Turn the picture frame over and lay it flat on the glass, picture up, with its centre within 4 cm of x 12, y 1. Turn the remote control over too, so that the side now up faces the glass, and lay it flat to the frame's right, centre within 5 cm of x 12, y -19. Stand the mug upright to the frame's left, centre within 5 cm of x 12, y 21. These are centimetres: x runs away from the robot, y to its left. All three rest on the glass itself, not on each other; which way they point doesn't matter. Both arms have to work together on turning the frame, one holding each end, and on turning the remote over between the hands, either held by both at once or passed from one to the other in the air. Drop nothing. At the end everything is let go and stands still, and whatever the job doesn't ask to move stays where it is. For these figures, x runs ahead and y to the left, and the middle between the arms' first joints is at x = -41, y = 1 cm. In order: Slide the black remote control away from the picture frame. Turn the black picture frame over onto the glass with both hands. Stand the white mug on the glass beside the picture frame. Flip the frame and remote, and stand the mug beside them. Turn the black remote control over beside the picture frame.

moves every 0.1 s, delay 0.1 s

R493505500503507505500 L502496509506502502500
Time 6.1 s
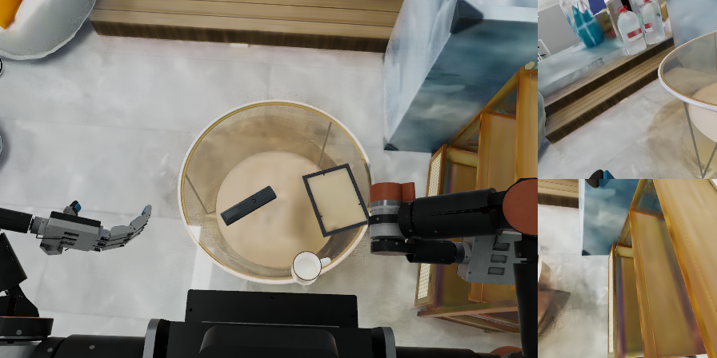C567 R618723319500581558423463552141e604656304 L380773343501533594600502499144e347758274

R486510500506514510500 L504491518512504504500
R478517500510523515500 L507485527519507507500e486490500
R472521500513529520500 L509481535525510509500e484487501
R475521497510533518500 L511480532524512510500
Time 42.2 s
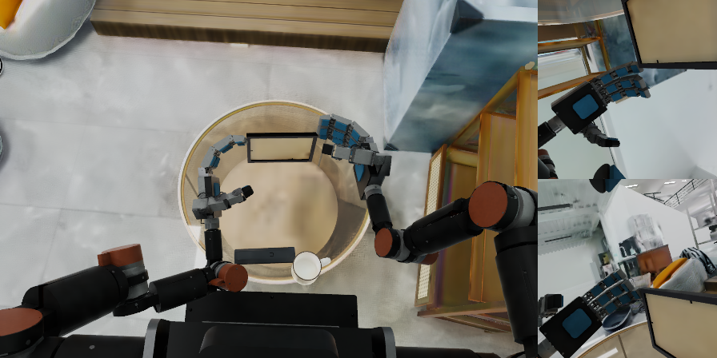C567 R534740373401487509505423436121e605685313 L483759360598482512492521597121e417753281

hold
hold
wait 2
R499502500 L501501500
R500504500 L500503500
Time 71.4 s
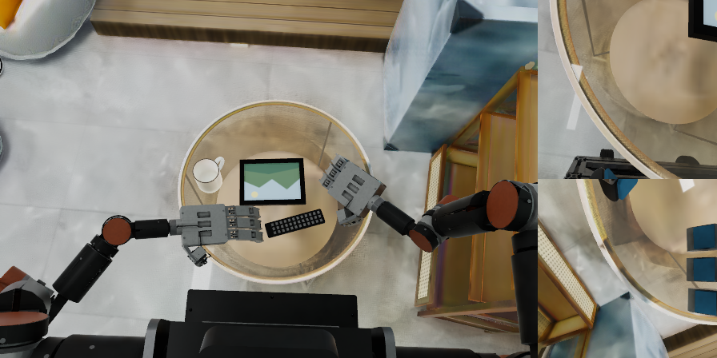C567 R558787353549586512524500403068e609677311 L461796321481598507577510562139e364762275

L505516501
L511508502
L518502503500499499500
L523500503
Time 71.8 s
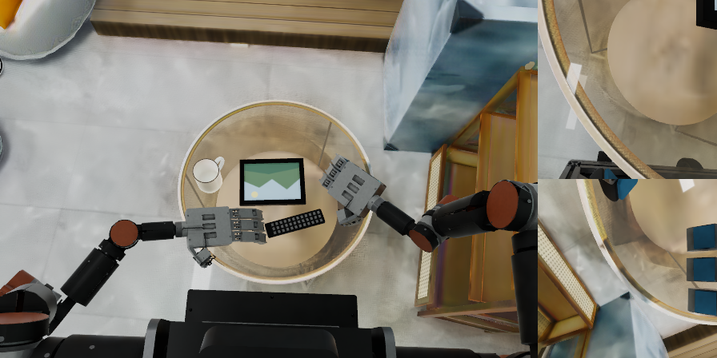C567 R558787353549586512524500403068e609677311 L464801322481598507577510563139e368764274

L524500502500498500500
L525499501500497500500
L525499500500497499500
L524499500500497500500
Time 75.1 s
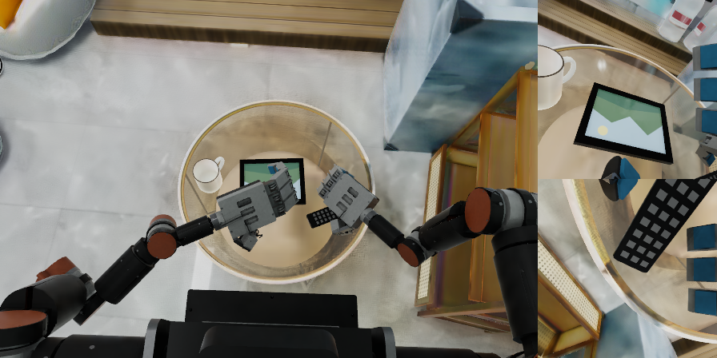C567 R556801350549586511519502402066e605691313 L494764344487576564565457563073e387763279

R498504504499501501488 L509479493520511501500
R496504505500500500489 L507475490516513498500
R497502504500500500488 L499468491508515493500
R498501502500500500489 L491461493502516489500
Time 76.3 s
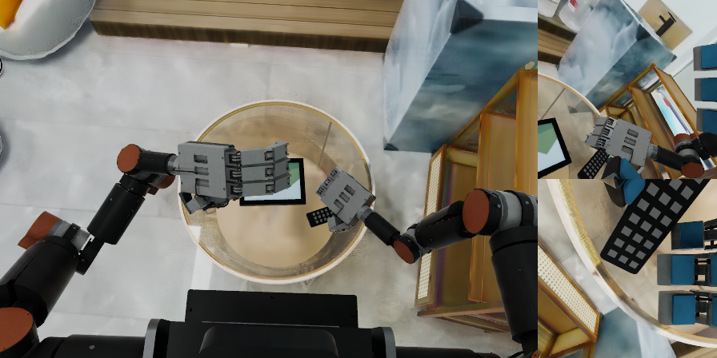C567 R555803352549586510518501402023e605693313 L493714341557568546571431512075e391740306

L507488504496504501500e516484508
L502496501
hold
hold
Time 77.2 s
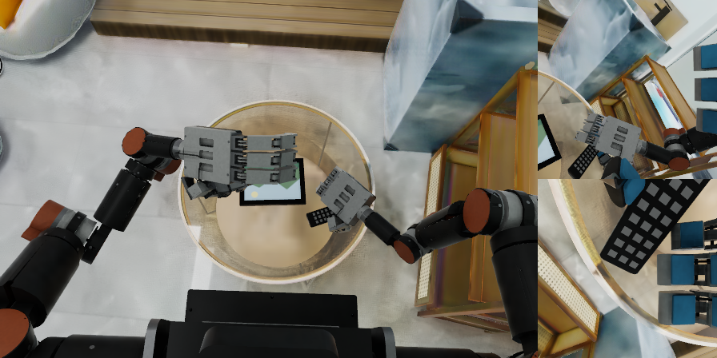C567 R555801352549586510518501402023e605692313 L495709342559570540573433512075e397733310

R500491501
R500494500
R500496500
hold
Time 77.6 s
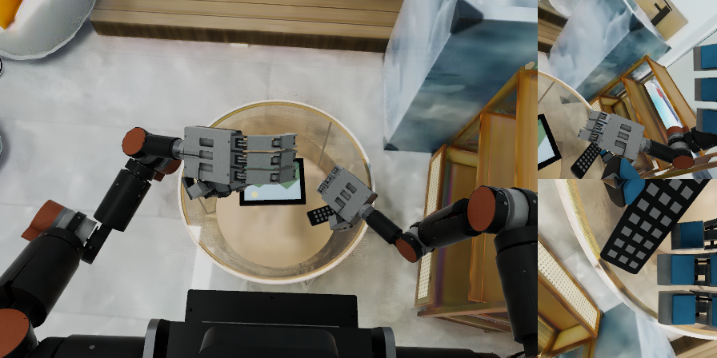C567 R555798352549586510518501402023e605689313 L495709342559570540573433512075e397733310

hold
hold
R499495501501499503500
R498490501502497505500
R497479501503494509500
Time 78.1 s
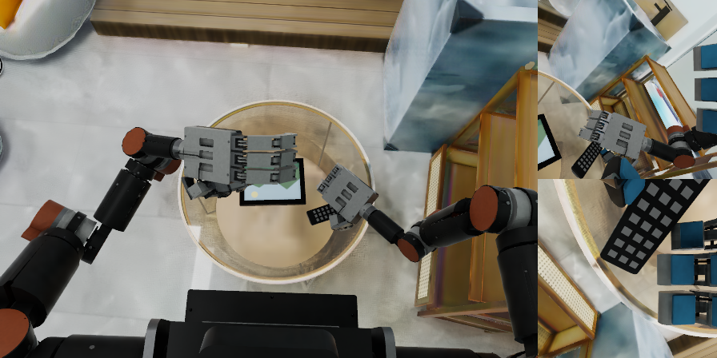C567 R554796352546588512520503402023e607688313 L495709342559570540573433512075e397733310

R495470500504491514500
R494464497503488517500
R494462493500486518500
R495467490495486517500e529491497
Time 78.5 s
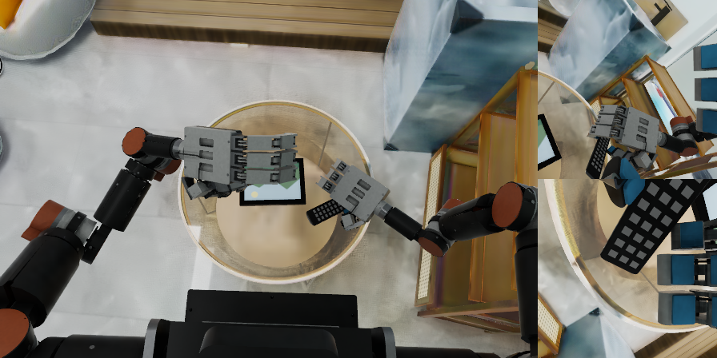C567 R551782350522595521533513407023e616684313 L495709342559570540573433512075e397733310

R495473486492486516500e525494497
R495478486487487513500
R496483485483487509500
R496484487481489506500
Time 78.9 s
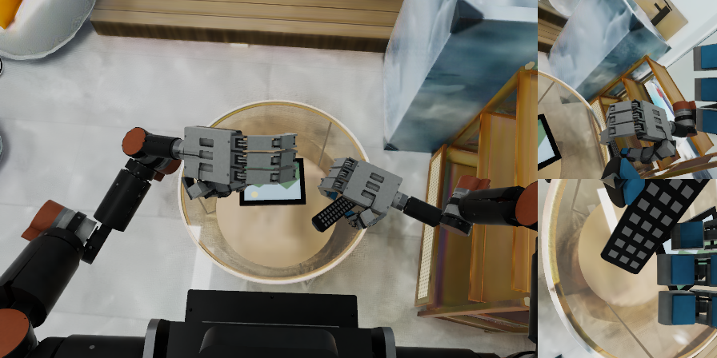C567 R548771343495600505550507414023e624680311 L495709342559570540573433512075e397733310

R496486489478491503500
R495485490478494502500
R495484490477496501500
R494482490475498500500
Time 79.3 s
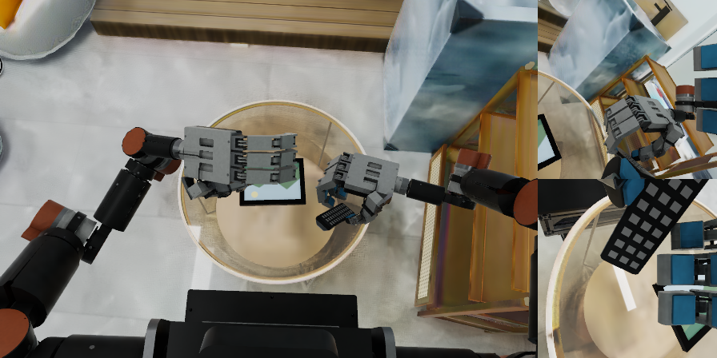C567 R546764337489594468560481423023e621677311 L495709342559570540573433512075e397733310

R492481491476500500500
R491479491476501500500e495495499
R490479491476502500500e496496499
R487477492476504502500
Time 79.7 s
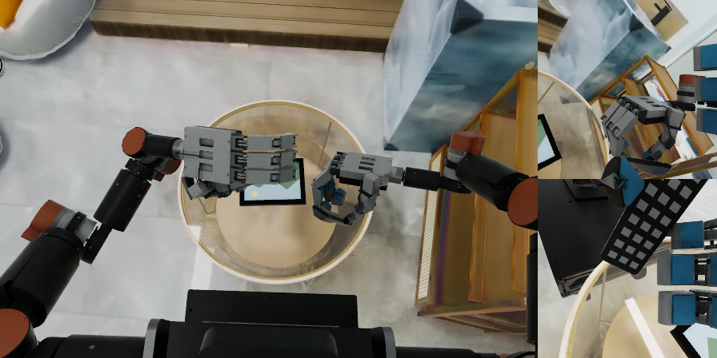C567 R542755333487574434560453436023e617674310 L495709342559570540573433512075e397733310

R486478492475504502500
R484478492475505502500
R483479492476506503500
R481479492476506504500
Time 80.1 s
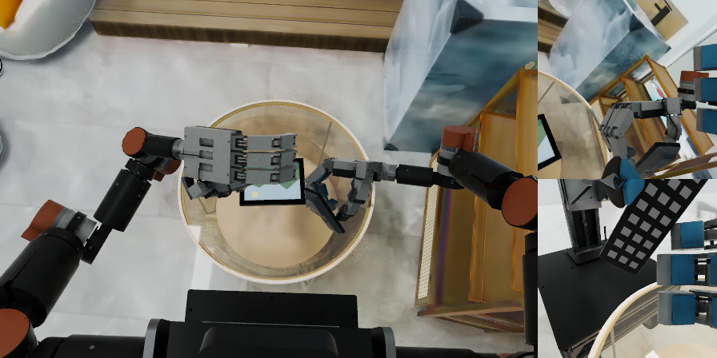C567 R535745329478542412559434454023e614673310 L495709342559570540573433512075e397733310

R480480493477506505500
R478480494477506506500
R476481494477507506500
R475483495476508507500
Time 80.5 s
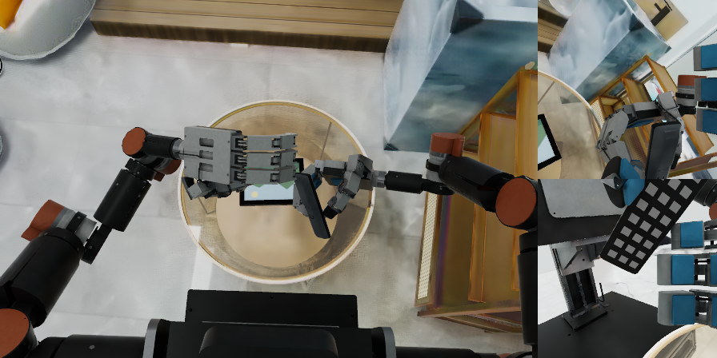C567 R526736327466505406562426474023e611674311 L495709342559570540573433512075e397733310

R475484496477507508500
R475486498478507509500
R474486499477509509500e502516505
R476489500477509508500e503517505
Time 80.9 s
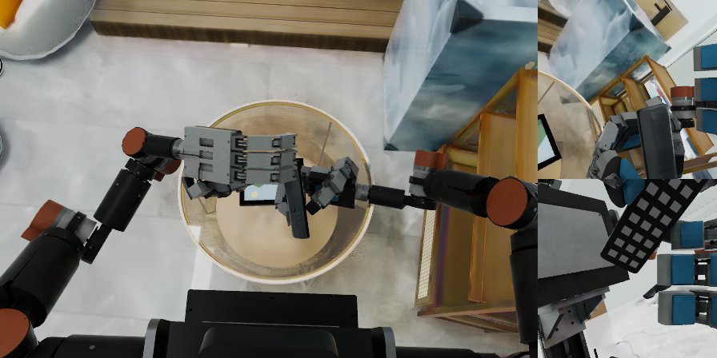C567 R515729326457468416570429491023e609678312 L495709342559570540573433512075e397733310

R477490503476509509500
R480494502480507507500
R483496502482506506500
R488497502487505504500
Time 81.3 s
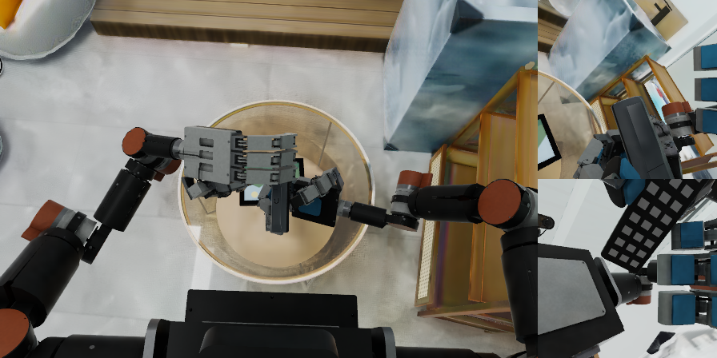C567 R505725328454437437578438504023e609684314 L495709342559570540573433512075e397733310

R493498500493503502500
R497499500497501501500
hold
hold
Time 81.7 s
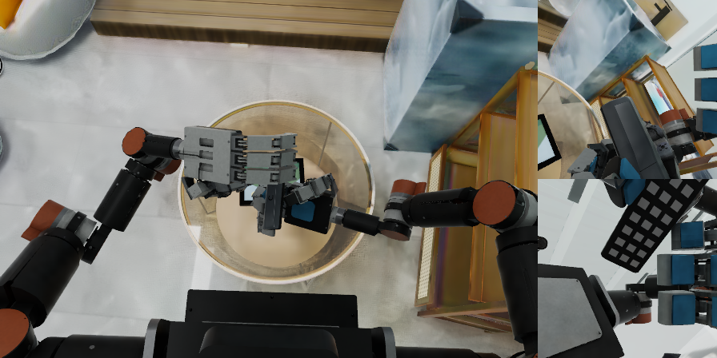C567 R503725329454430446581441507023e608687314 L495709342559570540573433512075e397733310

hold
L501504501
L501507502
L502513504501500500500
L503519505
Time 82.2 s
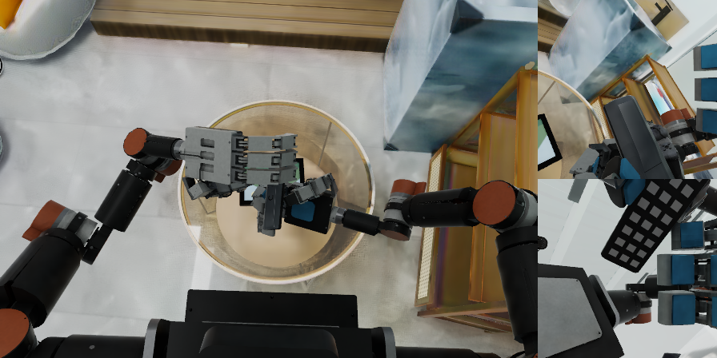C567 R503725329454430445581441507023e608687314 L495711343559570540573432511075e397733310

L504519504500501500495
L505517504500501500495
L506513503
L507510501
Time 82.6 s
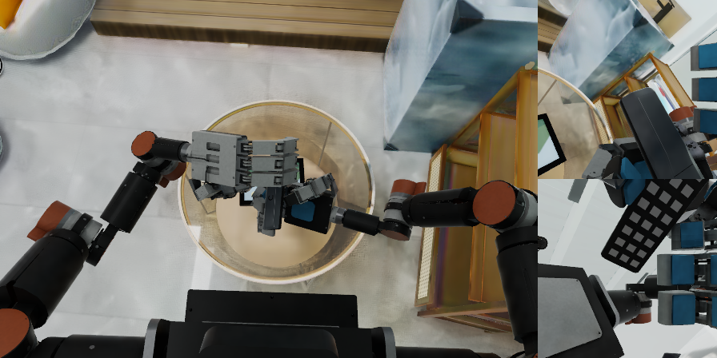C567 R503725329454430445581441507023e608687314 L497719345559570540573432510070e400733309

L507509500
L507510500
L505507500
L503505500
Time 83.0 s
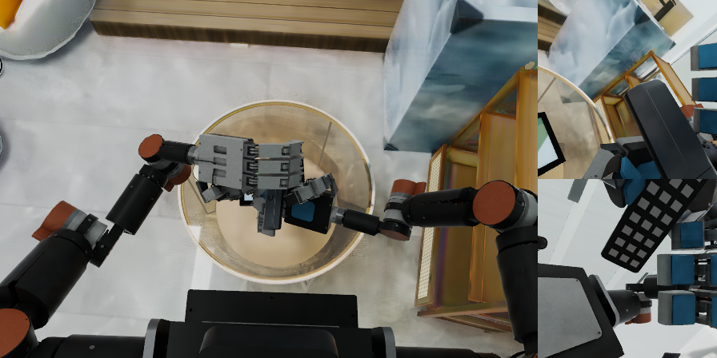C567 R503725328454430445581441507023e608687314 L500723345559570540573432510070e402733308

L502503500
hold
hold
hold
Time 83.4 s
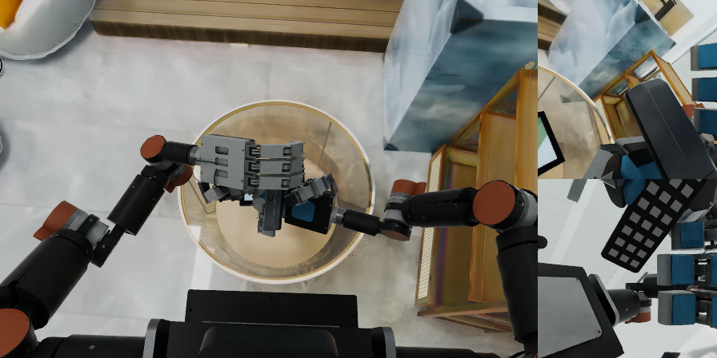C567 R503725328453430445580441507023e608687314 L501723345559570540573432510069e403733308

L500500501
L500499502
L500498503500499500494
L501497504500499500494
L502497502500500500492
